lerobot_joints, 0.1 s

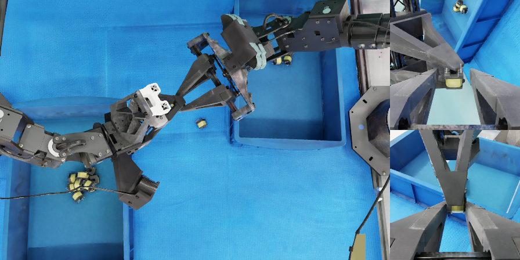R joints -20 6 33 104 51 -128, 9 7 217, -50 83 -26, 86 52 0, 15. L joints -18 -3 31 74 41 -9, -2 21 220, 43 -74 -51, -25 44 -86, 29. Camera -163 9 802, 21 -4 -98, 0 -100 4
{"right_j1.pos": -20.2, "right_j2.pos": 5.6, "right_j3.pos": 33.1, "right_j4.pos": 103.8, "right_j5.pos": 50.8, "right_j6.pos": -128.5, "right_grip.pos": 24, "left_j1.pos": -17.9, "left_j2.pos": -3.3, "left_j3.pos": 31.5, "left_j4.pos": 74.3, "left_j5.pos": 41.1, "left_j6.pos": -8.9, "left_grip.pos": 48}

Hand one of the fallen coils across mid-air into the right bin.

{"right_j1.pos": -22.3, "right_j2.pos": 0.4, "right_j3.pos": 35.5, "right_j4.pos": 95.4, "right_j5.pos": 47.3, "right_j6.pos": -119.2, "right_grip.pos": 0, "left_j1.pos": -17.9, "left_j2.pos": -3.3, "left_j3.pos": 31.5, "left_j4.pos": 74.3, "left_j5.pos": 41.1, "left_j6.pos": -8.9, "left_grip.pos": 50}
